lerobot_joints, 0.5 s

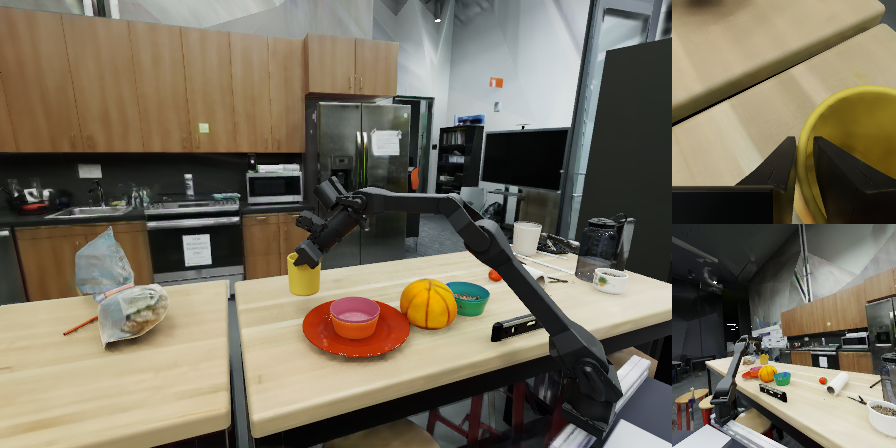R joints 21 134 131 -41 -14 -14, 564 261 154, 56 47 -68, 65 -76 1, 7. Camera -121 651 444, 78 -58 -24, -60 -80 0
{"j1.pos": 21.1, "j2.pos": 134.3, "j3.pos": 131.0, "j4.pos": -41.2, "j5.pos": -13.6, "j6.pos": -14.1, "grip.pos": 8}

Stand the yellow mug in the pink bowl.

{"j1.pos": 23.4, "j2.pos": 120.0, "j3.pos": 112.9, "j4.pos": -37.1, "j5.pos": -10.3, "j6.pos": -11.1, "grip.pos": 0}
